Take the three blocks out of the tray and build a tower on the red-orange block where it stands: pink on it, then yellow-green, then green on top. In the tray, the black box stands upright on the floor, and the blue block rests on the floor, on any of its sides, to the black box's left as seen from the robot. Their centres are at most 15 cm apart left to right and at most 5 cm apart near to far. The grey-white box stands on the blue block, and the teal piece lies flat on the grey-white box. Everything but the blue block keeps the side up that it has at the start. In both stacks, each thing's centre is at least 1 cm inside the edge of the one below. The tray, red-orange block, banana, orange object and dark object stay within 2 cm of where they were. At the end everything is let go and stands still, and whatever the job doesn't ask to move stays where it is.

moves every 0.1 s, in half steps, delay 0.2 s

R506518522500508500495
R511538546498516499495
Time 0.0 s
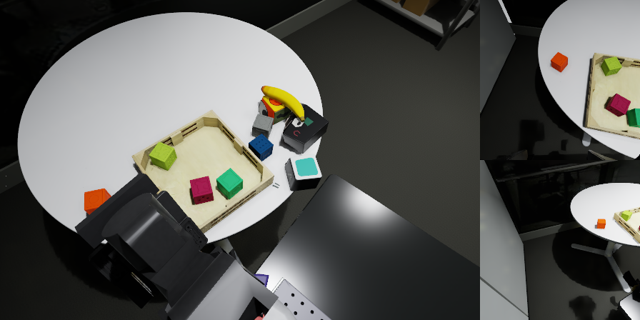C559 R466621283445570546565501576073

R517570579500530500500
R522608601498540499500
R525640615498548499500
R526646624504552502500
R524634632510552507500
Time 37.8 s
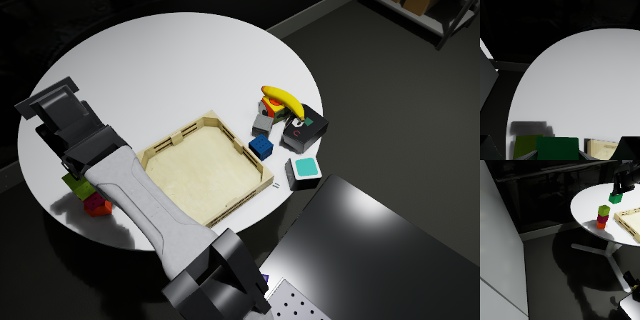C559 R419633340443558558571499570044

R479500487500496500500
R461502475500492500500
R444502463498488499500
R437506454498486499500
R449508461496488498500
R469512472496492498500
R488510488
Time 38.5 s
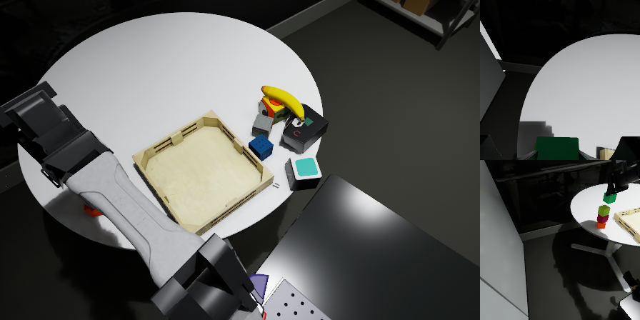C559 R410632335439556555567499574044

R500508496
R500514500497500497500
R499522502
R499530502495498496500
R500536500495498496500
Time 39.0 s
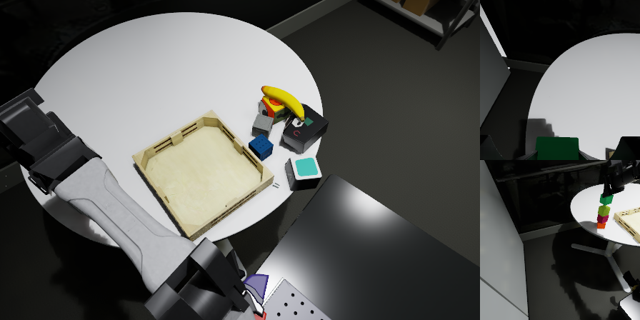C559 R407633333438557553565500576044

R500536500495498496500
R500530500495498496500
R500526500
R500522500
R503516499
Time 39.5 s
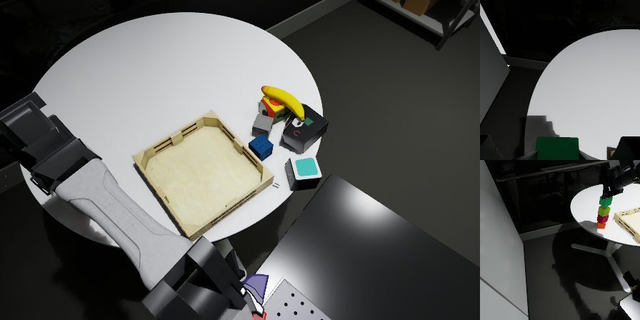C559 R407636333439559553565500576044

R503508499
R501506498
R501506498
R501506498
R503506499
R503506499
R502504501
R499496502
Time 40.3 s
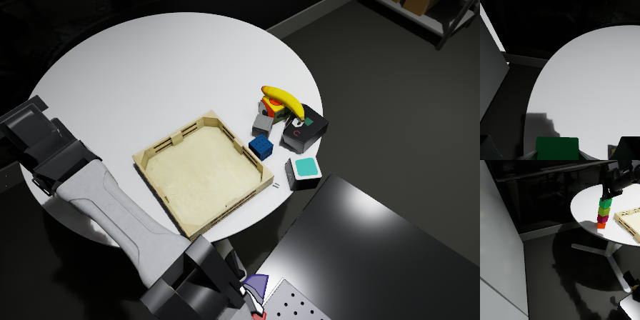C559 R407639333440561552565500576044

R497490501
R497490501
R497490501
R497490501
R497502501500500500500
R497514503499500497500
R497518503
R498524504
R497520503499500497530
R498518504499500497530
R498512504499500497520
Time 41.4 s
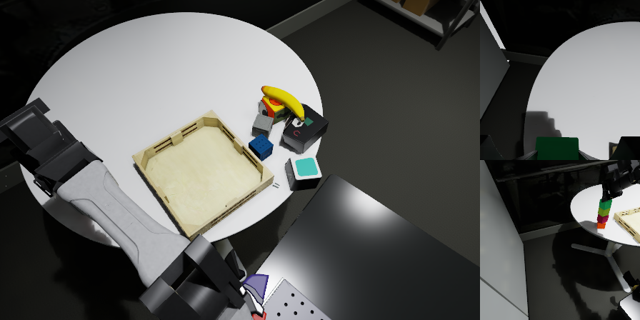C559 R407640332440562551565500576049

R498506504500500500500
R499484502503500503500
R499462502504500506500
R503428499509500510500
R506394496513500514500
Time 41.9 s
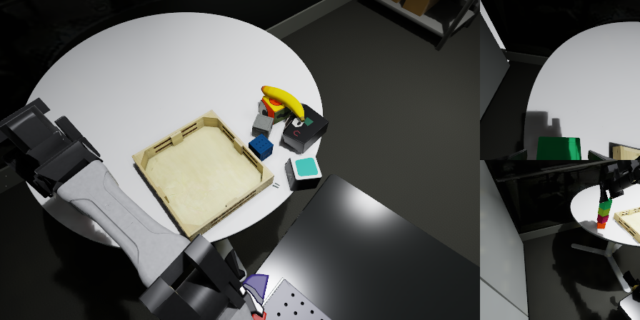C559 R407640332440562551565500576074

R510362491518500519500
R514330488520500524500
R554342510516514520500
R593372531509526515500
R635424551497546507500
R665470566486566503500
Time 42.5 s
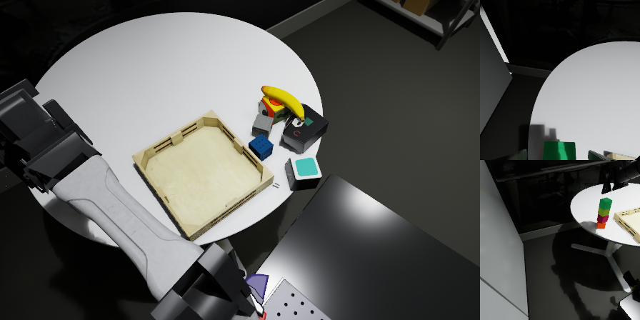C559 R409623332436553555565500576074

R674510571480582500500
R671536562477590499500
R666556549476594496500
R666564544477598497500
R664566539482600497500
